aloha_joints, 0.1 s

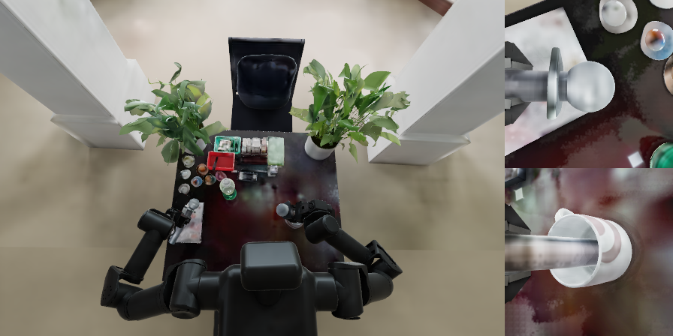R joints -5 -47 34 -139 -157 -61 -73, 289 -139 139, 3 45 -89, -100 8 1, 37. L joints 23 56 7 -123 38 73 -14, 286 379 50, 22 -13 -97, -46 -89 1, 27. Camera 80 42 1339, 35 0 -94, 1 -100 0
[0.403, 0.975, 0.120, -2.153, 0.658, 1.271, -0.249, 0.25, -0.088, -0.813, 0.588, -2.431, -2.747, -1.065, -1.281, 0.35]

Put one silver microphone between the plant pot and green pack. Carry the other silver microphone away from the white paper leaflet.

[0.415, 1.006, 0.117, -2.216, 0.667, 1.271, -0.268, 0.00, -0.188, -0.818, 0.632, -2.510, -2.715, -1.178, -1.362, 0.00]
